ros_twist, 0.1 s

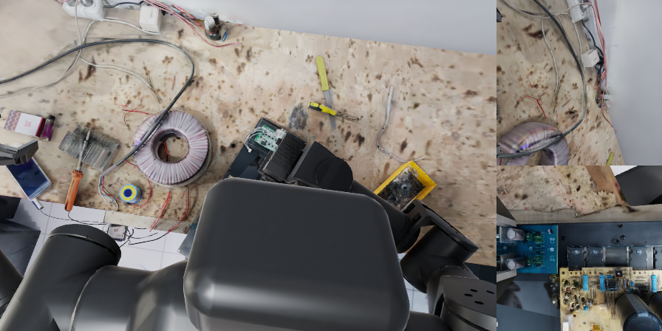R 252 -15 64, -1 1 -100, 39 92 0, 43. L 256 541 242, 70 -40 -59, -50 -87 0, 107. Camera 114 34 922, 18 3 -98, 14 -99 0

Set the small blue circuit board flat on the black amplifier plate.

right_twist: {linear: {x: 0.003, y: -0.002, z: -0.005}, angular: {x: 0.00, y: 0.00, z: 0.00}}
right_gripper: {position: 0.000}
left_twist: {linear: {x: 0.000, y: 0.000, z: 0.000}, angular: {x: 0.00, y: 0.00, z: 0.00}}
left_gripper: {position: 0.107}
